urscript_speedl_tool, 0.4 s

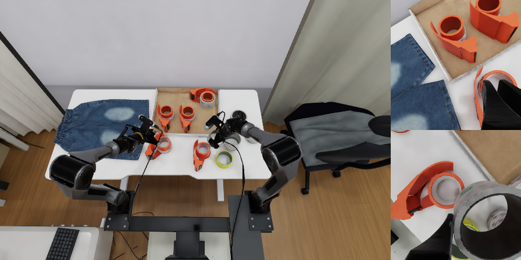R 120 913 454, -21 96 20, 66 -1 75, 93. L -202 890 471, 27 74 62, 85 12 -51, 12. Camera 1061, 1 88 48, 100 -1 0

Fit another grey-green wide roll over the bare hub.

speedl(in_tool([0.019, -0.081, 0.039, 0.10, 0.09, -0.72]), a=5) # right
rq_move(76) # right
speedl(in_tool([0.002, -0.001, 0.001, 0.00, 0.00, 0.00]), a=5) # left
rq_move(225) # left
